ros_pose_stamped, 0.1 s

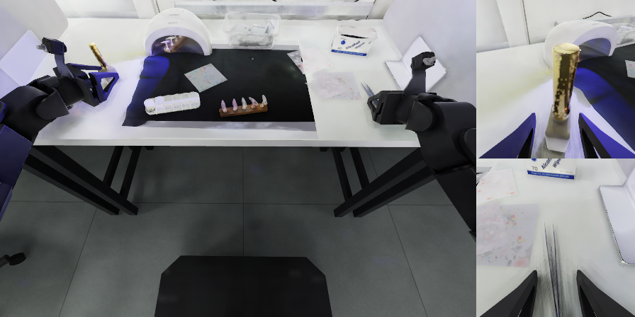R 606 -324 12, 82 3 -57, 4 -100 0, 43. L 677 362 28, 86 -45 -23, -46 -89 1, 47. Base. Camera 219 24 390, 50 0 -86, 1 -100 1
right_pose: {position: {x: 0.6058, y: -0.3239, z: 0.0124}, orientation: {x: -0.886, y: -0.018, z: -0.464, w: 0.010}}
right_gripper: {position: 0.0430}
left_pose: {position: {x: 0.6773, y: 0.3622, z: 0.0281}, orientation: {x: 0.763, y: -0.186, z: 0.600, w: 0.151}}
left_gripper: {position: 0.0466}
base: {forward: 0.0000, left: 0.0000, turn_left: 0.000}

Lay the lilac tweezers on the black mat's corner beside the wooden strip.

right_pose: {position: {x: 0.6058, y: -0.3239, z: 0.0125}, orientation: {x: -0.886, y: -0.018, z: -0.464, w: 0.010}}
right_gripper: {position: 0.0000}
left_pose: {position: {x: 0.6773, y: 0.3622, z: 0.0281}, orientation: {x: 0.764, y: -0.186, z: 0.600, w: 0.151}}
left_gripper: {position: 0.0088}
base: {forward: -0.0001, left: 0.0000, turn_left: 0.000}
